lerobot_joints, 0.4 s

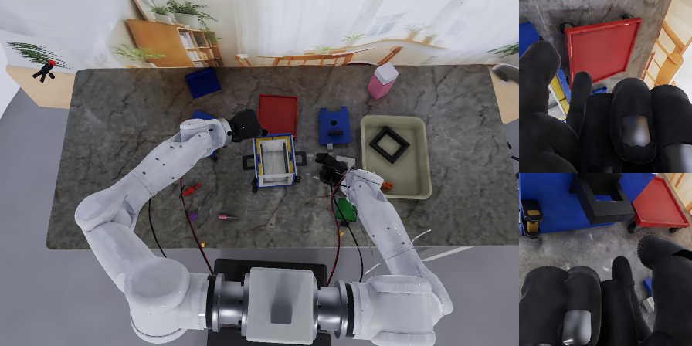R joints -85 -59 66 -97 83 38 -41, 478 -138 83, 81 58 -6, 7 0 100, 18, tips -6 -130 209, 0 -149 196, -25 -123 111, 3 -113 108, 6 -116 93. L joints 38 -46 -20 -85 75 -24 2, 529 99 144, 2 -7 -100, 59 -81 7, 24, tips 17 138 197, 27 168 188, -4 137 98, 19 125 96, 23 129 78. Camera -14 32 1277, 34 2 -94, 4 -100 0
{"right_j1.pos": -85.0, "right_j2.pos": -59.1, "right_j3.pos": 65.9, "right_j4.pos": -96.7, "right_j5.pos": 83.0, "right_j6.pos": 37.6, "right_j7.pos": -40.8, "right_grip.pos": 18, "right_thumb_x.pos": -6.1, "right_thumb_y.pos": -130.4, "right_thumb_z.pos": 208.8, "right_index_x.pos": 0.5, "right_index_y.pos": -148.8, "right_index_z.pos": 196.1, "right_middle_x.pos": -24.9, "right_middle_y.pos": -123.0, "right_middle_z.pos": 111.4, "right_ring_x.pos": 3.1, "right_ring_y.pos": -113.3, "right_ring_z.pos": 107.6, "right_little_x.pos": 5.7, "right_little_y.pos": -116.4, "right_little_z.pos": 93.0, "left_j1.pos": 37.6, "left_j2.pos": -46.2, "left_j3.pos": -19.7, "left_j4.pos": -84.9, "left_j5.pos": 74.8, "left_j6.pos": -23.6, "left_j7.pos": 2.2, "left_grip.pos": 25, "left_thumb_x.pos": 16.6, "left_thumb_y.pos": 137.6, "left_thumb_z.pos": 196.5, "left_index_x.pos": 27.5, "left_index_y.pos": 167.7, "left_index_z.pos": 187.6, "left_middle_x.pos": -4.1, "left_middle_y.pos": 136.9, "left_middle_z.pos": 98.0, "left_ring_x.pos": 19.2, "left_ring_y.pos": 125.1, "left_ring_z.pos": 96.3, "left_little_x.pos": 22.8, "left_little_y.pos": 128.9, "left_little_z.pos": 78.4}

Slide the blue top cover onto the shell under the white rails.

{"right_j1.pos": -85.0, "right_j2.pos": -59.1, "right_j3.pos": 65.9, "right_j4.pos": -96.7, "right_j5.pos": 83.0, "right_j6.pos": 37.6, "right_j7.pos": -40.8, "right_grip.pos": 21, "right_thumb_x.pos": -5.4, "right_thumb_y.pos": -131.0, "right_thumb_z.pos": 208.4, "right_index_x.pos": 0.8, "right_index_y.pos": -148.1, "right_index_z.pos": 195.6, "right_middle_x.pos": -24.9, "right_middle_y.pos": -123.1, "right_middle_z.pos": 111.4, "right_ring_x.pos": 3.0, "right_ring_y.pos": -113.3, "right_ring_z.pos": 107.6, "right_little_x.pos": 5.7, "right_little_y.pos": -116.4, "right_little_z.pos": 93.0, "left_j1.pos": 41.7, "left_j2.pos": -44.8, "left_j3.pos": -22.0, "left_j4.pos": -82.2, "left_j5.pos": 74.1, "left_j6.pos": -18.0, "left_j7.pos": -1.4, "left_grip.pos": 28, "left_thumb_x.pos": 17.0, "left_thumb_y.pos": 137.9, "left_thumb_z.pos": 196.3, "left_index_x.pos": 27.7, "left_index_y.pos": 167.2, "left_index_z.pos": 187.3, "left_middle_x.pos": -4.2, "left_middle_y.pos": 137.0, "left_middle_z.pos": 97.9, "left_ring_x.pos": 19.2, "left_ring_y.pos": 125.1, "left_ring_z.pos": 96.3, "left_little_x.pos": 22.9, "left_little_y.pos": 128.9, "left_little_z.pos": 78.4}
